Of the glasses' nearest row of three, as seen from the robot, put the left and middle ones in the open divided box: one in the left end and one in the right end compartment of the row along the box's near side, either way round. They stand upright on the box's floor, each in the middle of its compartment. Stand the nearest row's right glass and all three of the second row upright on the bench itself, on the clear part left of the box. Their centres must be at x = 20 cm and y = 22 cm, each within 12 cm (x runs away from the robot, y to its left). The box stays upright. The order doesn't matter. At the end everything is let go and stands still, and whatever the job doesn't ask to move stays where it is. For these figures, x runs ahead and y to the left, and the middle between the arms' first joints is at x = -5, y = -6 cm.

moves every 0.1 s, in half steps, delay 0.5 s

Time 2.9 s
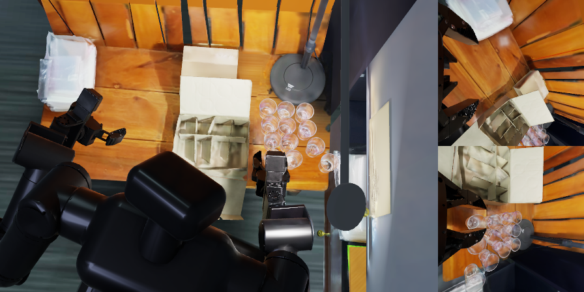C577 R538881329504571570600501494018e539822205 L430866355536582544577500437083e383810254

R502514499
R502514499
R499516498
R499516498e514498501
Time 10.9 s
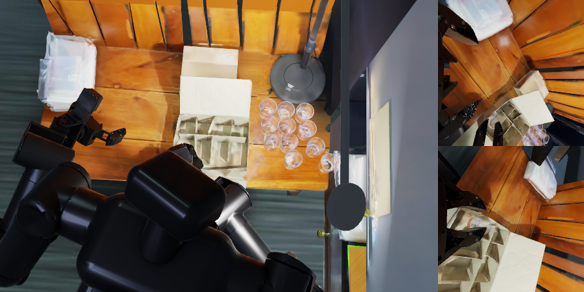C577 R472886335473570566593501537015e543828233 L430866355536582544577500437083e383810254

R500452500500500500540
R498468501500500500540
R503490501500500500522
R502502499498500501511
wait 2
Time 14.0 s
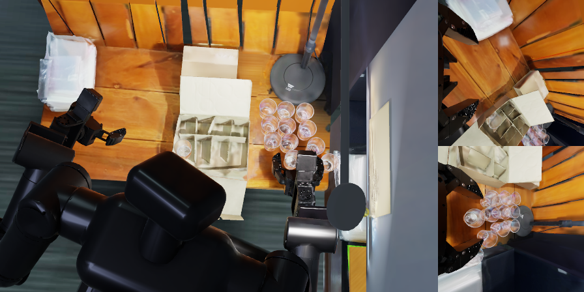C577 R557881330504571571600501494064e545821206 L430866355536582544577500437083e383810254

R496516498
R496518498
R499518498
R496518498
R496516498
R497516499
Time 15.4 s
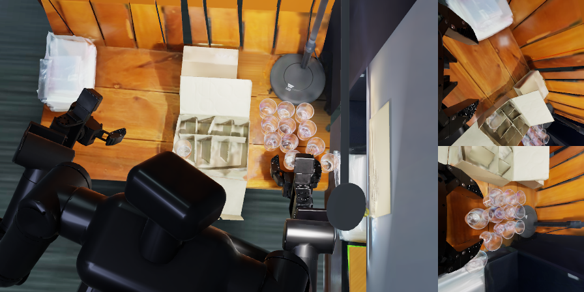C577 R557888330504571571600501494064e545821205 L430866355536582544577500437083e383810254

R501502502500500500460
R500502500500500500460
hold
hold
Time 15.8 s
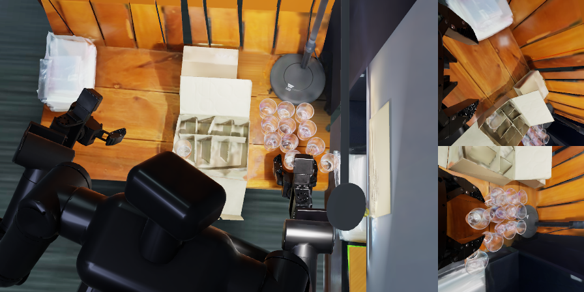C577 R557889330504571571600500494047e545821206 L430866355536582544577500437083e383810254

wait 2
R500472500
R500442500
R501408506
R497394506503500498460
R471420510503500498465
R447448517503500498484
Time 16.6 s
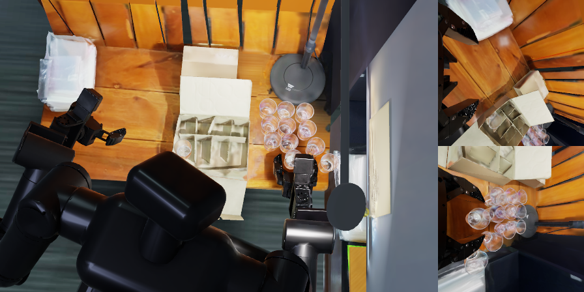C577 R557889329504571570600501494047e545821206 L430866355536582544577500437083e383810254

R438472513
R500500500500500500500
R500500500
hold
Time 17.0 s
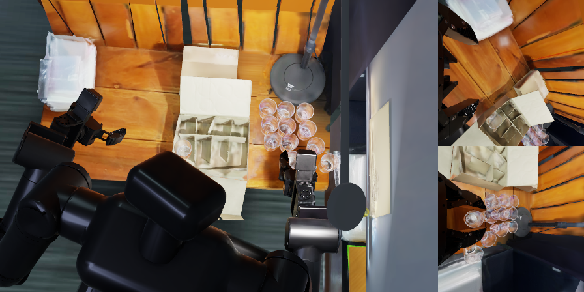C577 R555872330505571570600500494003e545821206 L430866355536582544577500437083e383810254

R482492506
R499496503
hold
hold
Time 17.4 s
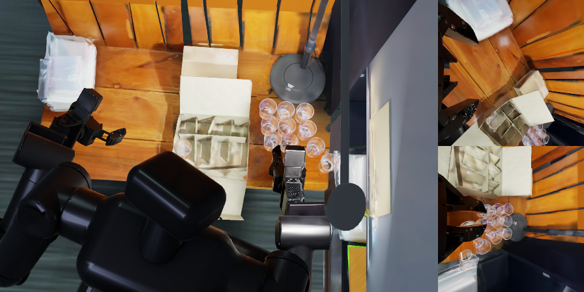C577 R551870330506571570600499493000e542822208 L430866355536582544577500437083e383810254

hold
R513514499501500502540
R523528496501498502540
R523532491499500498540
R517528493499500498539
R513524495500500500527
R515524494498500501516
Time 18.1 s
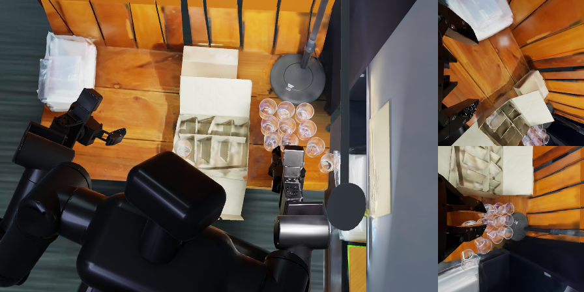C577 R548870331504571571600500494003e542822208 L430866355536582544577500437083e383810254

R513520495498500501506
R512518497
R511516496
R511514496
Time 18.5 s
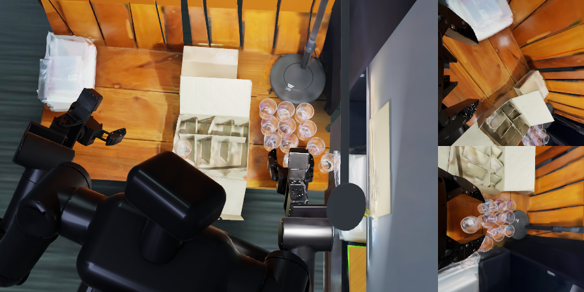C577 R552875330504570571600500495059e544821206 L430866355536582544577500437083e383810254

R511514496
R510512497
R505508497
R503504498
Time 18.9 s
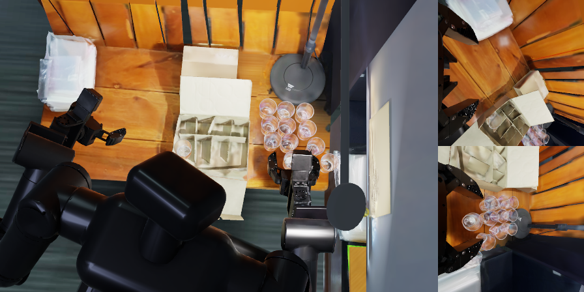C577 R554878330503570571600501495064e545820205 L430866355536582544577500437083e383810254

hold
hold
hold
hold
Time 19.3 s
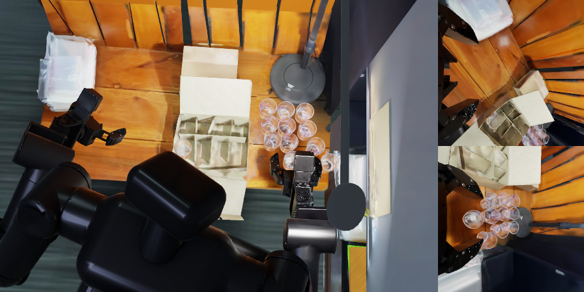C577 R556880330504570571600500495064e546820205 L430866355536582544577500437083e383810254

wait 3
R499506498
R499512498
R499518498
R497518499
R497516499
R497514499
R498514501
R497516499
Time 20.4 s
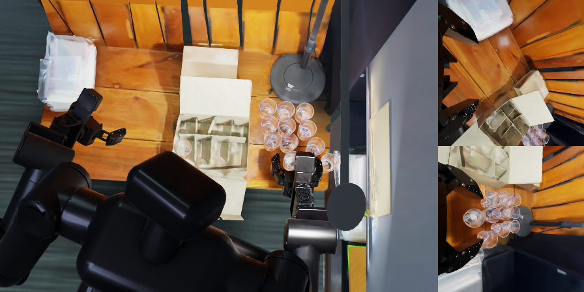C577 R557882329504570571600500494064e546820205 L430866355536582544577500437083e383810254

R498516501
R497516499
R497514502
R497514502
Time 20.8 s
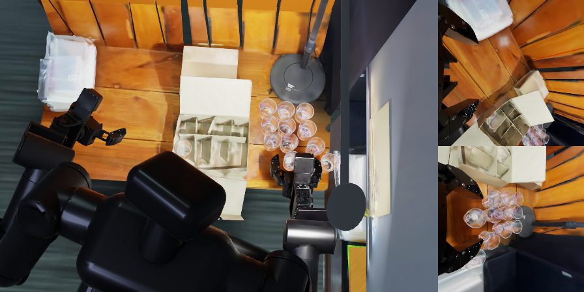C577 R557885329504571571600500494064e546820205 L430866355536582544577500437083e383810254

R497508502
R496504500501500502460
R497500502503500501460
R497500499500500500460
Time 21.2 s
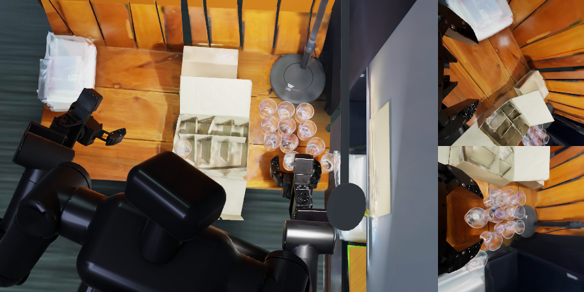C577 R557887329504571571600500494064e546820205 L430866355536582544577500437083e383810254

R497502499498500501460
R497502499500500500460
R497502499500500500460
hold
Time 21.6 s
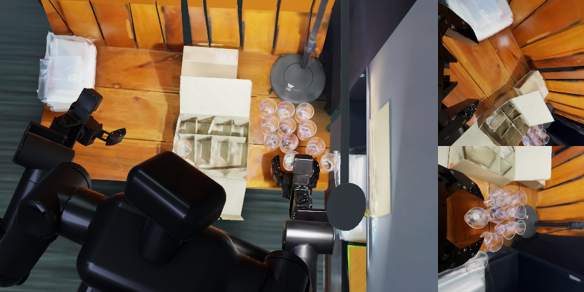C577 R557889329504570571600500495052e546820205 L430866355536582544577500437083e383810254

hold
hold
hold
R497472499
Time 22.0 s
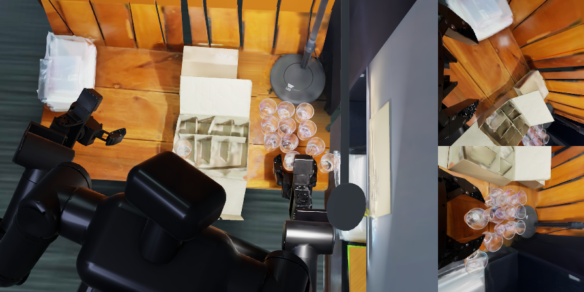C577 R557889330504570571600500495046e546820205 L430866355536582544577500437083e383810254

R497442499
R500406507
R501392509
R474416515
R450442522
R441466518
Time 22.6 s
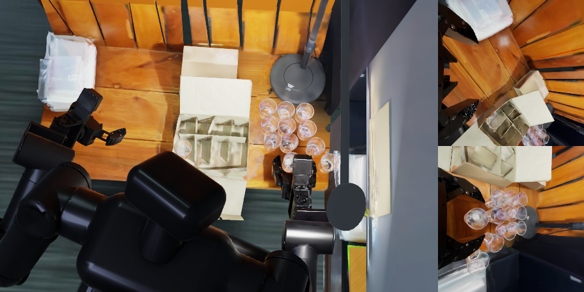C577 R556886328503571570600501495046e545820205 L430866355536582544577500437083e383810254

R441478518
R436490516
R430494515
R431494517e487508517
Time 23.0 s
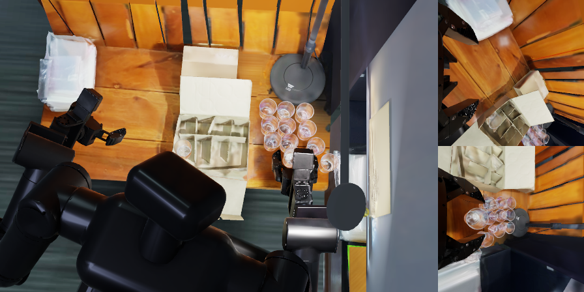C577 R551870330504571570600500494046e544821207 L430866355536582544577500437083e383810254

R434492517e489508518
R438496517
R460498511
R468498509
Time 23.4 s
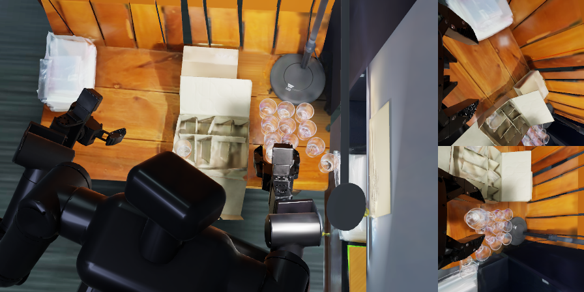C577 R540868332504571570600500494046e539824210 L430866355536582544577500437083e383810254

R473496509
R468496509e506504510
R476498507e513502511
R485498506
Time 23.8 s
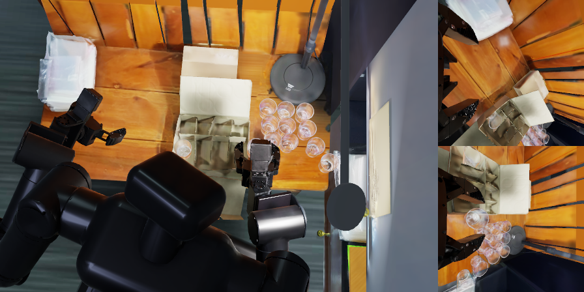C577 R528868334503571571600500495046e535825213 L430866355536582544577500437083e383810254

R485496506
R485496506
R488496507
R488496507e515502510
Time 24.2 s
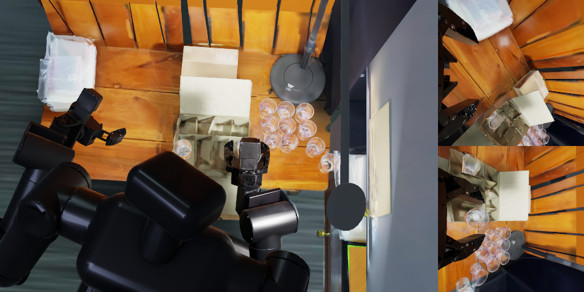C577 R521868336504571571600500495046e534826214 L430866355536582544577500437083e383810254

R490496506e521500509
R499498505
R500498504
R502496503
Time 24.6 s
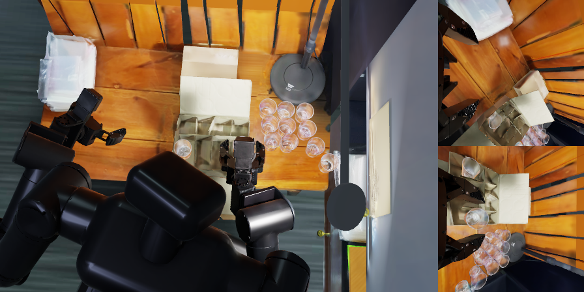C577 R518868336503571571600500495046e534826215 L430866355536582544577500437083e383810254

R502496503
R502496503
R504496502
R504496502
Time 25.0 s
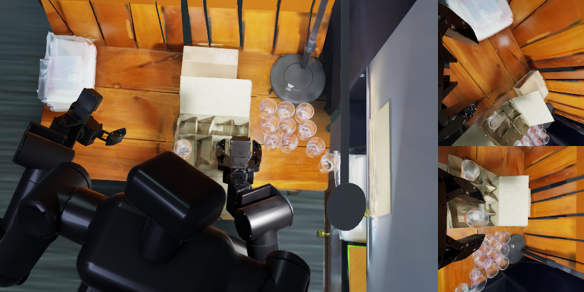C577 R516868336503571571600500495046e536826217 L430866355536582544577500437083e383810254

R502496503
R502496503
R502496503
R504496502
R504496502
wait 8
R499526498
R499552494
R496578489
R494580490
R496562493
R496546493e520498502
R495532496e521498504
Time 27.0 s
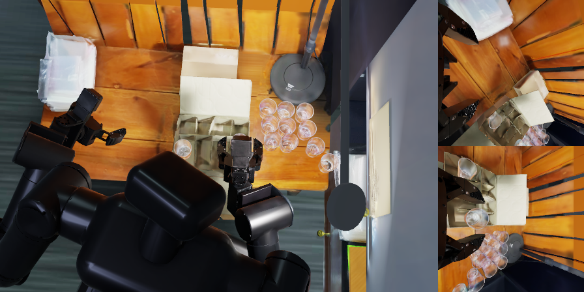C577 R517870338504569572600500494046e537826216 L430866355536582544577500437083e383810254

R501528497
R498518497498500501514
R498510497498500501513
R497504499500500500512
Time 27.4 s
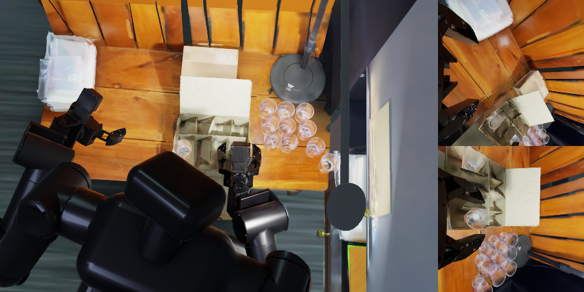C577 R517882337504570571600501494046e539825214 L430866355536582544577500437083e383810254

R499504498500500500506
R498506497
R497506495
R497506495
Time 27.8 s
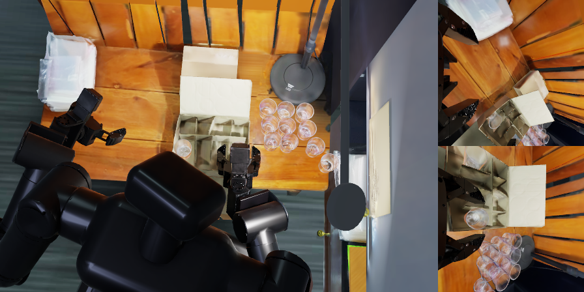C577 R517886336504570571600501494049e541825215 L430866355536582544577500437083e383810254

R497506495
R497488495
R497470495
R500452500500500500460
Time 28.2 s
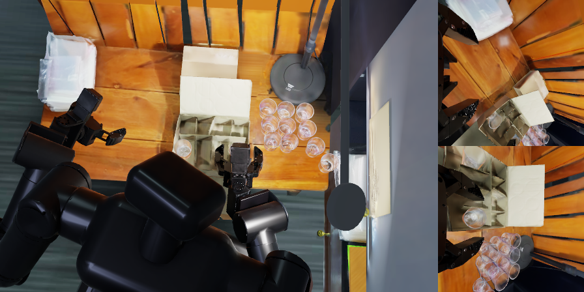C577 R517886337504570572600501494058e541825215 L430866355536582544577500437083e383810254

R501450502500500500460
R499468503500500500467
R501488502500500500486e509500504
Re510498501
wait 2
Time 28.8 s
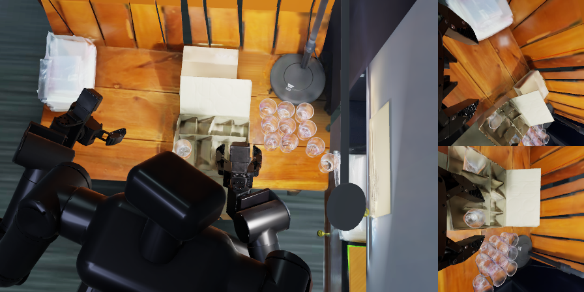C577 R517880336504571571600501494042e541825215 L430866355536582544577500437083e383810254

hold
R507502500e501500497
R529504506e504498495
R563508510503504501500e507496492
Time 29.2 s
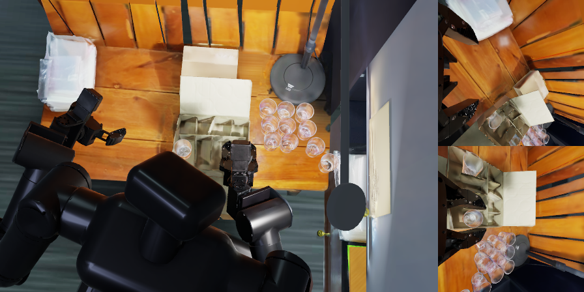C577 R517877336503570571600501494019e542825215 L430866355536582544577500437083e383810254

R597512508502506499500e507494484
R622516499499506498500e511492482
R641512492500506500500e512492481
R653508481499506498500e513490479
R656504470496508498500e511490480
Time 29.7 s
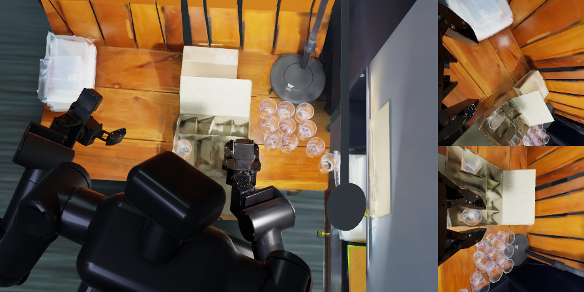C577 R522877338503569572600502494019e543825215 L430866355536582544577500437083e383810254

R647500459497508499500e511490480
R634496452497508499500e510488478
R614496453496506498500e510490481
R585494460e506492487
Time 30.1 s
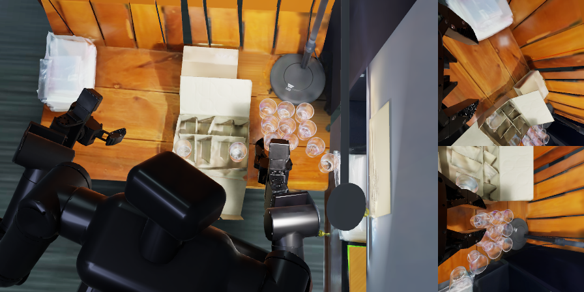C577 R544878338504569572600502493019e544823212 L430866355536582544577500437083e383810254

R551498473e504494491
R523502487e502498496
R504502495
R500504496
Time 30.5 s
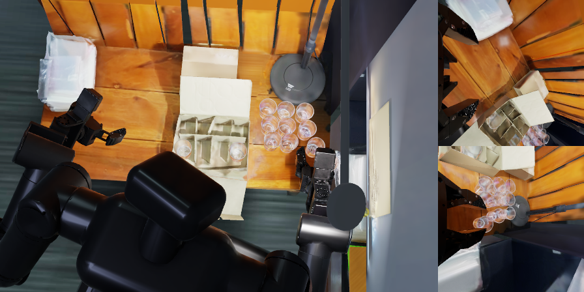C577 R571877331507570571599501489019e546821208 L430866355536582544577500437083e383810254

R501502497
hold
hold
R496506498
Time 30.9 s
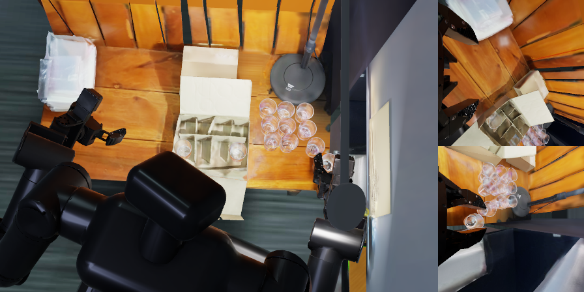C577 R580877327509570571599500488019e547820206 L430866355536582544577500437083e383810254

R494512497
R492516498
R494512497
R494512497
R493514500
R492518498
R495512499
R496512498
